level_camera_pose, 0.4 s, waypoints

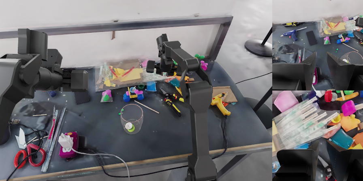R 149 633 685, 8 92 37, 98 -1 -19, 17. L -233 404 399, 2 76 66, 100 0 -2, 22. Camera 699, 0 74 67, 100 0 0
R537658421508592537598499481017 L442601350502576566600500498022

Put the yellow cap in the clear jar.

R555664433517588545594499467016 L442601350502575566600500498022
